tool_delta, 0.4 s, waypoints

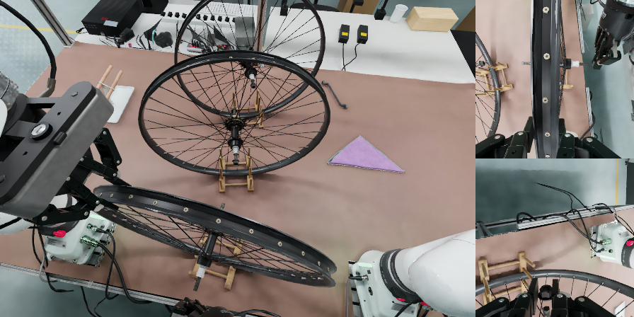R -96 548 -41, -49 83 25, -81 -54 21, 18. L -191 325 118, 22 97 -5, -27 1 -96, 30. Camera 839, 0 87 49, 100 0 0

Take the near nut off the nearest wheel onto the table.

R503490481503497497482 L500500500500500500470
